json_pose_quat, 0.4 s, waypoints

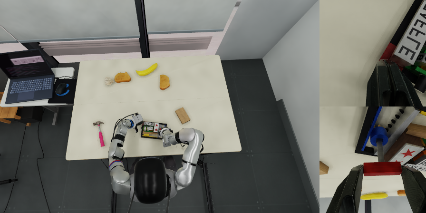R 288 -69 74, 45 12 -89, -16 99 6, 44. L 359 69 24, 26 -63 -74, -93 -37 -1, 0. Camera 68 -35 1104, 35 -2 -94, -7 -100 0
{"right": {"position": [0.288, -0.069, 0.074], "rotation": [0.235, -0.070, 0.968, 0.047], "gripper": 0.044}, "left": {"position": [0.359, 0.069, 0.024], "rotation": [0.199, 0.769, -0.525, 0.304], "gripper": 0.000}}

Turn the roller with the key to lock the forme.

{"right": {"position": [0.291, -0.071, 0.073], "rotation": [0.221, -0.240, 0.942, 0.082], "gripper": 0.032}, "left": {"position": [0.356, 0.070, 0.020], "rotation": [0.195, 0.772, -0.523, 0.304]}}
